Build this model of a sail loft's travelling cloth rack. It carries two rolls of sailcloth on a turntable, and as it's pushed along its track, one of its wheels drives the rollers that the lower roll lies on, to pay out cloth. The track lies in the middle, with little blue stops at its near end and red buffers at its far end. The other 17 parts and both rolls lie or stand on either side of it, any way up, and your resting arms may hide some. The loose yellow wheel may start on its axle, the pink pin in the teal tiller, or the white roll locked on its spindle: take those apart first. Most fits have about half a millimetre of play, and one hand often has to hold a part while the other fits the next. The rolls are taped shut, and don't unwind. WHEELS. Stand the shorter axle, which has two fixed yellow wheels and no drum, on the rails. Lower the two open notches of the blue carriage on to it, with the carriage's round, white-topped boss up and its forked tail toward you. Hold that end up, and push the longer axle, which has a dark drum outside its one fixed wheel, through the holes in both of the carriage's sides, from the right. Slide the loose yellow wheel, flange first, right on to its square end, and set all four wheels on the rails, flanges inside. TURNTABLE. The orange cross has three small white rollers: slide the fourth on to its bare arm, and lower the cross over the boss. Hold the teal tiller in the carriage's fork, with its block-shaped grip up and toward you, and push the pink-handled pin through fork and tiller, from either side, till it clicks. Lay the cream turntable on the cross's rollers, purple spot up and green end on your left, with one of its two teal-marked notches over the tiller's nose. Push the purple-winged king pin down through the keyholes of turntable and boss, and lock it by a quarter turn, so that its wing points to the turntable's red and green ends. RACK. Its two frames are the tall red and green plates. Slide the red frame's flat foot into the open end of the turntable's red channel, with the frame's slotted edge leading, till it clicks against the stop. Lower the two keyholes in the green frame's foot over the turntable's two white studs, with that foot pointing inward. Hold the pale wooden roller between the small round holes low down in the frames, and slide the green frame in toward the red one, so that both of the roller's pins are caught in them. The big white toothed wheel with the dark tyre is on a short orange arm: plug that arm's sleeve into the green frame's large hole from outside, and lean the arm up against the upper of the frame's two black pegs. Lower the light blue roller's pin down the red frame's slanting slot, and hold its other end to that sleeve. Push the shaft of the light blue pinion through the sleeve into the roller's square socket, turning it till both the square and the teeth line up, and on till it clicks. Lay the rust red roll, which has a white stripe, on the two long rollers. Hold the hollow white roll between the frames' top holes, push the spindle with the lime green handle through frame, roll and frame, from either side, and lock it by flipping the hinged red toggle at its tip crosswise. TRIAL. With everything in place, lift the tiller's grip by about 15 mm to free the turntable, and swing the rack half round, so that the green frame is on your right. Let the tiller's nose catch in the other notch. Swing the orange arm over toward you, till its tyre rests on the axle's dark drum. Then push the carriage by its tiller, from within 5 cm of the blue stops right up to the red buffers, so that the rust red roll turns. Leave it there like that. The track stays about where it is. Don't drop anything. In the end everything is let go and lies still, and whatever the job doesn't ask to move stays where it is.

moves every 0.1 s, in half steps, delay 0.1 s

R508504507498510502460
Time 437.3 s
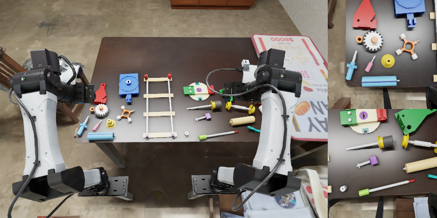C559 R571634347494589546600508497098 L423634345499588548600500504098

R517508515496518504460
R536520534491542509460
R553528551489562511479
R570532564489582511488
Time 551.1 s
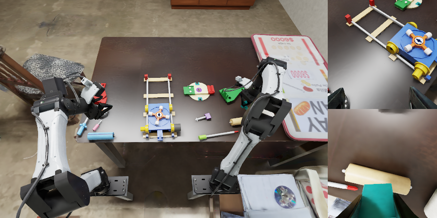C559 R602680367495600492584508554030 L443647348555561557572500431064

R427466523520392505490
R427464523522392507490
R427464523522394507490
R429464525525394508490
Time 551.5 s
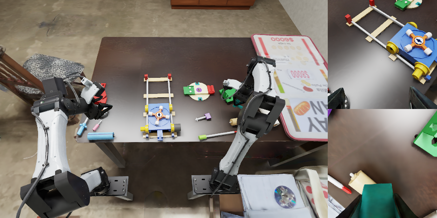C559 R592681369493599490547512587030 L443647348555561557572500431064

R435480524524406506490
R439500524522416505490
R451534523518444499490
R464560526518466493490
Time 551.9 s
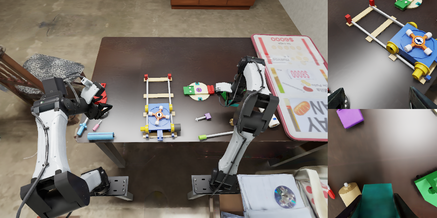C559 R583686370492599488509512599030 L443647348555561557572500431064

R476568528517484489490
R488568529517494487490
R500546532519498487490
R506534528517500489490
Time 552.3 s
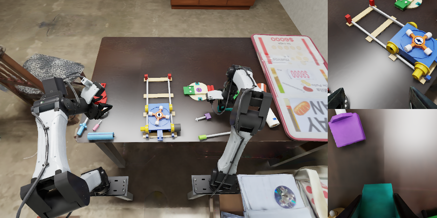C559 R578699370495599489502511599030 L443647348555561557572500431064

R508516524515500491490
R505506520512500493490
R505500514510500495490
R503498510508500495490
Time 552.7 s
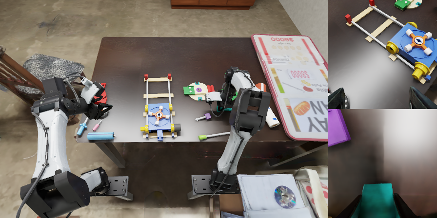C559 R579701372497600492503508600030 L443647348555561557572500431064

R503498508506500496490
R503498508506500496490
R500496506506500496490
R500496504
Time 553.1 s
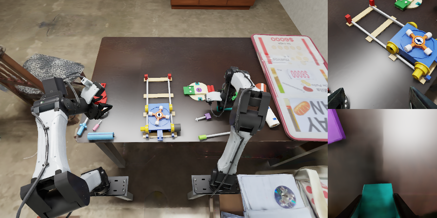C559 R579702373498600493503507600030 L443647348555561557572500431064

R498492504
R500488504
R500488504
R500488502
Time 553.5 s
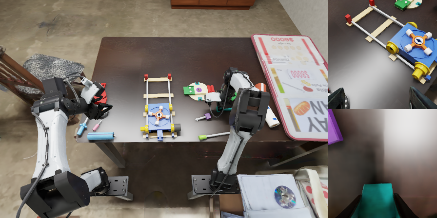C559 R579703373499600494503506600030 L443647348555561557572500431064

R500488502
R500488502
R502492502502500502490
R504498502502502504490
R504504502502502506490
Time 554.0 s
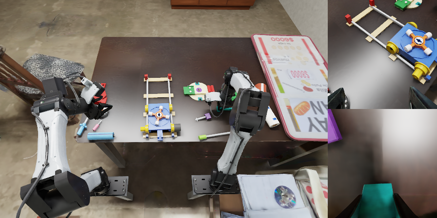C559 R579702373499600495503505600030 L443647348555561557572500431064

R502508502503502508490
R500508502503500508490
R500506502503500508490
R500504502503500508490
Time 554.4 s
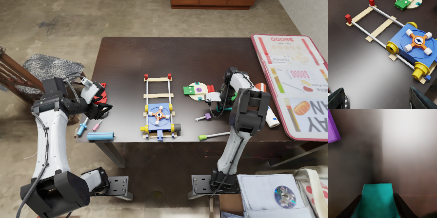C559 R579703373499600495503505600030 L443647348555561557572500431064

R498502502502500506490
R498502500502500506490
R498502500503500508490
R498500500502500506490
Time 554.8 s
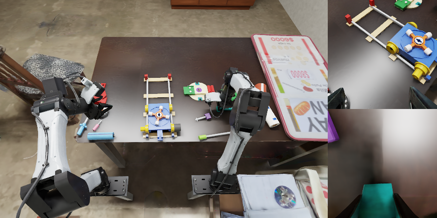C559 R579703373498600495503505600030 L443647348555561557572500431064

R500498502
R500490502502498500525
R500484502502498494525
R500484502500498494522
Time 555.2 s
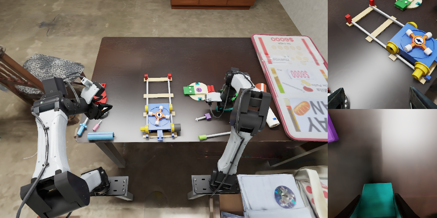C559 R579702374496600497504503600053 L443648348555561557572500431064

R500490500
R502496498
R504496498
R504482498
R504468498
R504452498
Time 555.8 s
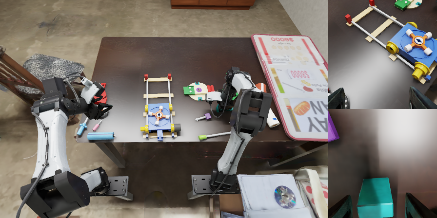C559 R579701374497600498504502600053 L443648348555561557572500431064

R504440496498502494500
R498438494497512492500
R490438495497522488500
R482442497501546484500
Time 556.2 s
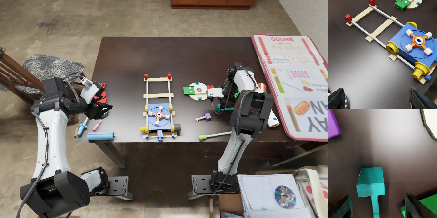C559 R579692375498600500507500600053 L443648348555561557572500431064

R474444500505566480500
R474440502513586479500
R476436506519596477500
R480434507525604480500
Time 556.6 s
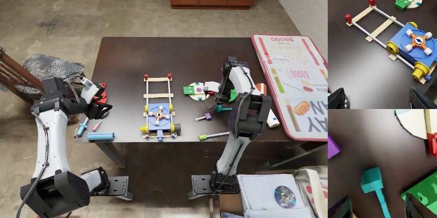C559 R573684377506600506537493592053 L443648348555561557572500431064

R482436507529606482500
R484434507535608486500
R484430507539608487500
R484428507546606493500
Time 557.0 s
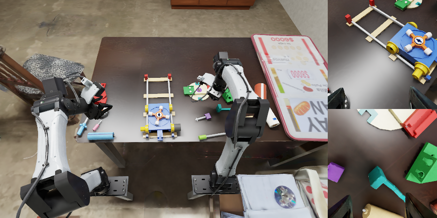C559 R567676377516598514574479564053 L443648348555561557572500431064

R485426509550606495500
R491440509550606497500
R497454508548608499500
R510488507540610497500
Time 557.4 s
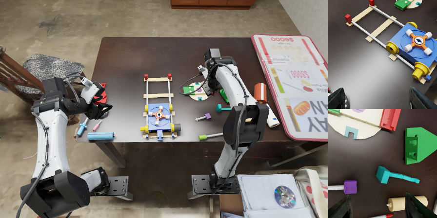C559 R563668378524594524594471519053 L443648348555561557572500431064

R522514507536612496500
R528536506532612494500
R531560508529612490500
R530576504527610486500
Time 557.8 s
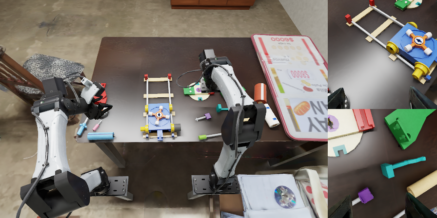C559 R564670377534591524591475466053 L443648348555561557572500431064

R530578500529608482500
R532574494535606478500
R533572490536604474500
R533574486538600469500
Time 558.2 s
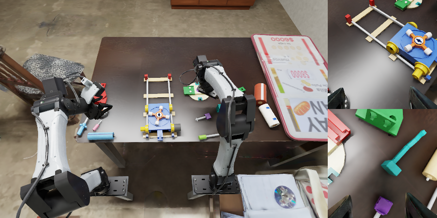C559 R567679378546587517562482423053 L443648348555561557572500431064

R533574482540596467500
R533570478540588465500
R531562476540580463500
R527550480532562466500
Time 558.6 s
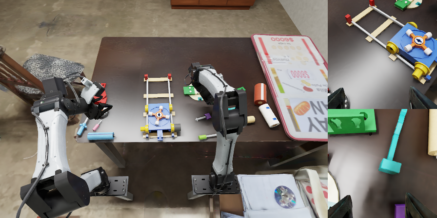C559 R569688376558581510521497402053 L443648348555561557572500431064

R525540482522546469500
R521528483510528473500
R519522485500516476500
R517520483495508478500
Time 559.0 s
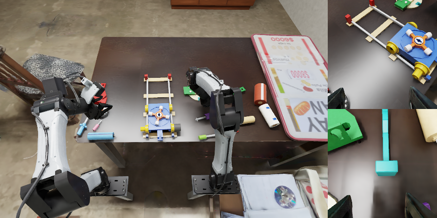C559 R570690376564576509501510401053 L443648348555561557572500431064

R515520483491504479500
R515522483487500481500
R515522483487500481500
R513518485487498483500
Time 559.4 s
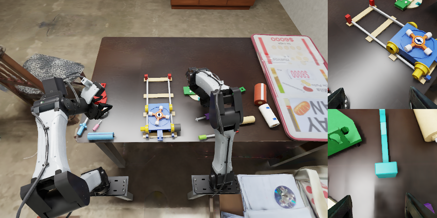C559 R571692375566574507500510400053 L443648348555561557572500431064

R511510489491498487500
R508498495495498492500
R504494498
R502496500
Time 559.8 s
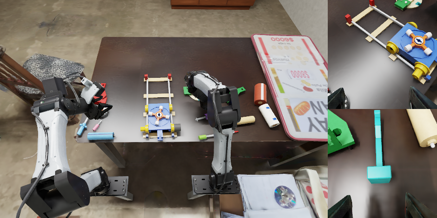C559 R572693374571571505501505400053 L443648348555561557572500431064

hold
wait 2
R508512501
R516524501
R526540502
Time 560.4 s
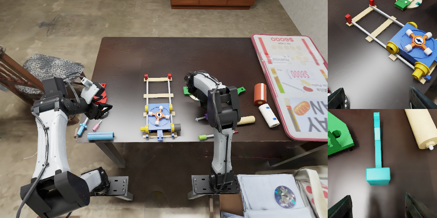C559 R573694372571570503501504400053 L443648348555561557572500431064

R531546508506500504500
R531546516508500503500
R521532521510500503500
R516526525510498503500
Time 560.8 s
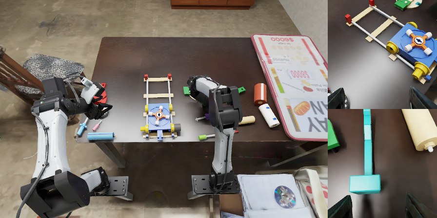C559 R577700371571570502500502400053 L443648348555561557572500431064

R516524523510498501500
R519526517506498502500
R521526517506498502500
R519520517506498502500
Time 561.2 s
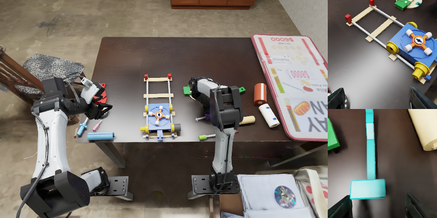C559 R579702371571571503500504400053 L443648348555561557572500431064

R517520517506498502500
R517520517506498502500
R517520515506498502500
R515518515
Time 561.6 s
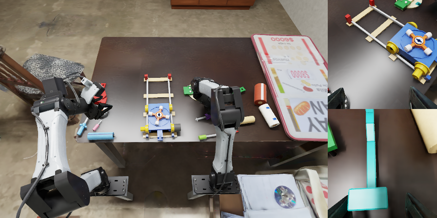C559 R580704372570571503501504400053 L443648348555561557572500431064

R511514515506498500500
R507510516506498500500
R507510516
R505508514
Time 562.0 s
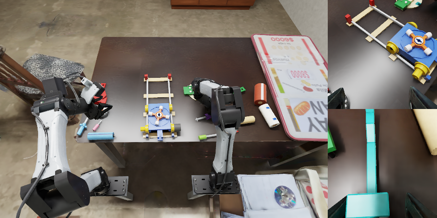C559 R581704372571571504501504400053 L443648348555561557572500431064

R505508514
R505508512
R505504508
R504502504
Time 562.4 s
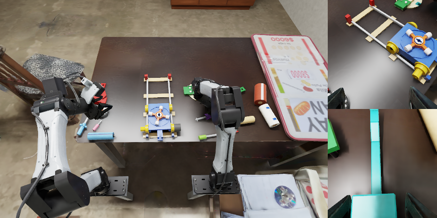C559 R581706373570571505501506400053 L443648348555561557572500431064

hold
hold
hold
hold
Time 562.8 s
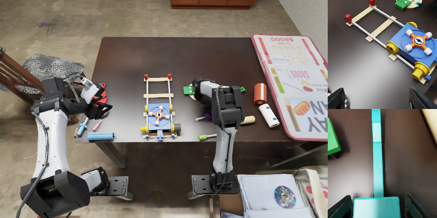C559 R582706374570571506502506400053 L443648348555561557572500431064

R500500498500502500460 L490514503496496504463
R500498500500502500460 L480528507492494506463
R500498498500500500465 L453568511481486515481
R500498500500500500471 L427598517471478524500
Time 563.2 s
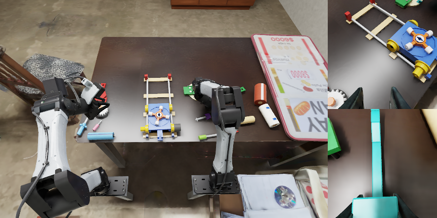C559 R582706374570571506502506400030 L441651348553564556574498432027

R500500500500500500471 L407624512464474532500
R498498498500500500471 L398630505462474536500
R498488500 L393630491461476541500
R498478500 L393628481459478543500
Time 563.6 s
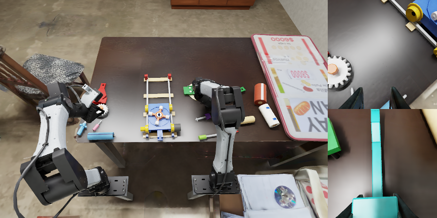C559 R582706374570571506502506400030 L428672348537581545582493444027

R498458500 L398618470461482543500
R498438500 L405608464461484541500
R498422502 L426578469470490532500
R498408506 L444552478480494525500
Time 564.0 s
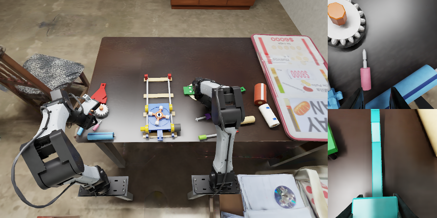C559 R582704373571571503502503400030 L416690343520594528588496453027

R498412506506500502490 L465524486489498519500
R498416504508500501490 L477512491493500512500
R498432502508500501490 L486506495497500508500
R498444502506500502490 L490506497496500506500
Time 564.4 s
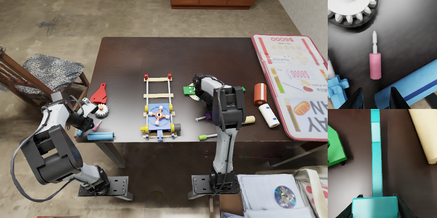C559 R582698373571571503502503400030 L412693342514596525589499454027

R498450504506500502490 L492504497
R498452506508500501490 L494504494
R499452508510500501490 L496504496
R499454508510500501490 L498504496
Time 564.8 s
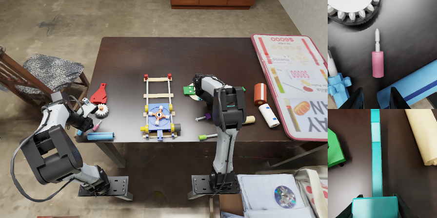C559 R582698372571571503502502400030 L411693342512596525589501454027

R499458508508500501490 L498504498
R498470506506500502490
R498488500
R498502496
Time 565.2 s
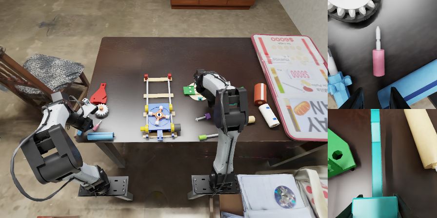C559 R582691374570571506502507400030 L411693342512596524589501454027

R500506498
R498506498
R498506500
R498506500
R498506500
R498506500
R500506498
R500506500
R500506500
R498506500 L504512504
R498506500 L508526507500502498500
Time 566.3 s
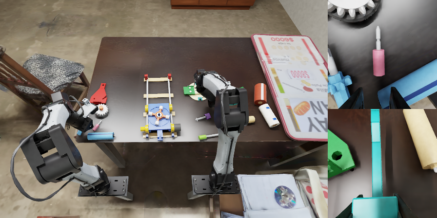C559 R582691374570571506502507400030 L411694342512596524589501454027

R500506500 L511540511
R500506500 L511542517
R500506500 L509534519
R500506500 L510526523
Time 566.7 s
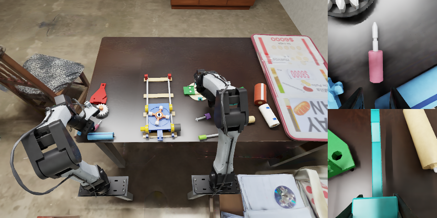C559 R582691374570571506502507400030 L412701342513597522588499453027

R500506500 L509520521
R500506500 L509518519
R500506498 L509516515
R500504500 L509512513
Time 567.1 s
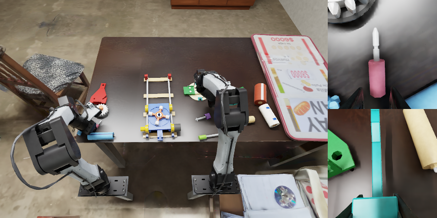C559 R582691374570571506502507400030 L412704343513596523588500453027

R500504500 L509512511
R500504500 L509512511
R500504500 L511514511
R500504500 L511508509
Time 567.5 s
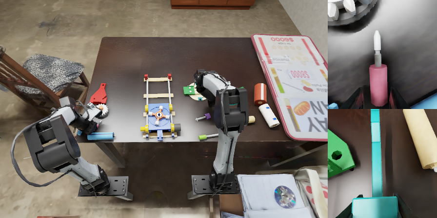C559 R582691374570571506502507400030 L412706344512596523588500453027

L509504509
L508500507
L508500505
L508500505
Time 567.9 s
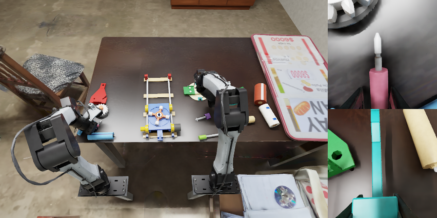C559 R582691374570571506502507400030 L412707344512596524588500453027

L508500505
L508500503
L504500504
hold
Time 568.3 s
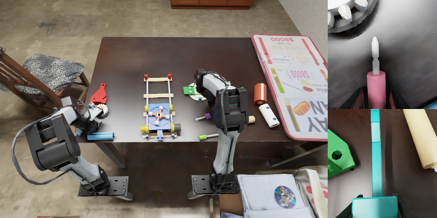C559 R582692374570571506502507400030 L413707345513596524588500453027

hold
hold
hold
hold
R484492495500496500490 L500498502500502500473
